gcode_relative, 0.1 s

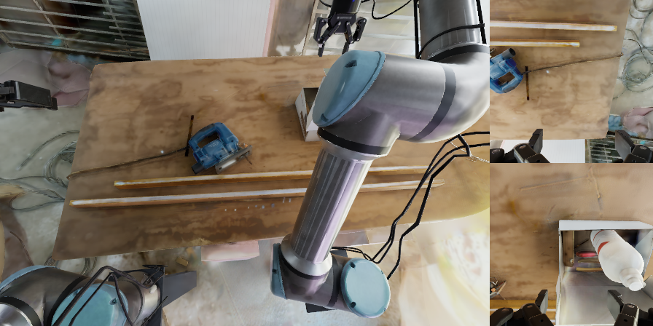R 654 -362 277, -38 1 -93, -2 -100 0, 75. L 377 354 420, 48 1 -88, 1 100 1, 88. Camera 78 -9 766, 40 -7 -91, -9 -100 4

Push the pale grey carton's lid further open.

T1 G91 G1 X-3.4 Y-0.5 Z-3.8 A0.0 B0.1 C-0.3 S39.7
